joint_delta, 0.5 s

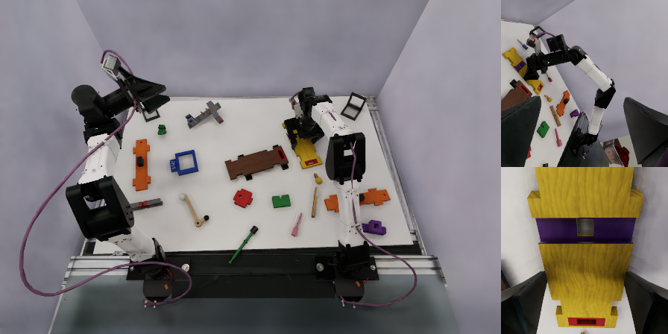R joints 11 142 125 -60 -2 -6, 492 -212 20, 22 8 -97, 29 -96 -1, 84. L joints 17 93 76 36 72 -80, 409 255 387, 56 -82 10, -43 -19 88, 93. Camera -184 -1 961, 51 1 -86, 0 -100 -1

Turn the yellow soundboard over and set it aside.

R500503504500500500510 L500500500500500500496
